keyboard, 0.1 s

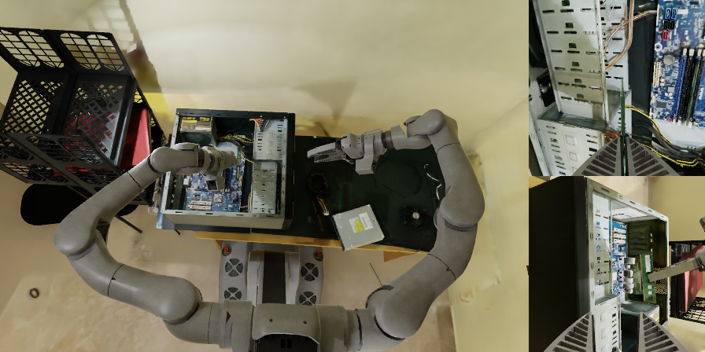R 193 1058 470, -82 58 3, -58 -82 3, 42. L -84 1137 477, 34 87 35, -94 34 7, 2. Camera 1377, 1 94 35, 100 -2 0

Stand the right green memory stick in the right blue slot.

R> d2 f5 s3 k1 L> a9 f18 w4 j2 x2
